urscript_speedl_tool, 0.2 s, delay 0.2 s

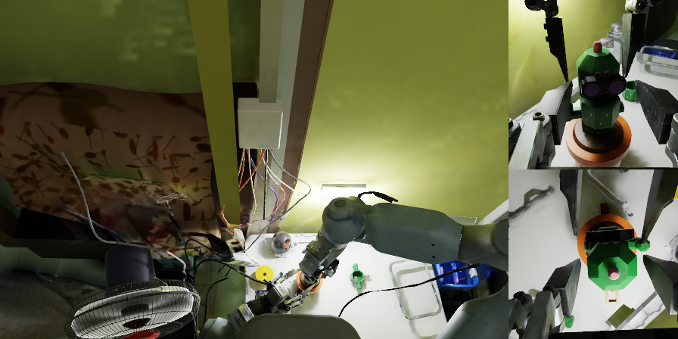R 176 1167 336, -11 99 -10, -71 -1 70, 57. L 153 1167 313, 81 15 57, 57 0 -82, 54. Camera 1300, 0 87 49, 100 0 0

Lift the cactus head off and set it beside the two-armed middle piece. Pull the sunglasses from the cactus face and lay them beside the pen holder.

speedl(in_tool([0.000, -0.002, -0.002, 0.01, -0.02, 0.03]), a=5) # right
rq_move(217) # right
speedl(in_tool([-0.002, -0.002, 0.001, 0.00, -0.03, 0.02]), a=5) # left
rq_move(223) # left
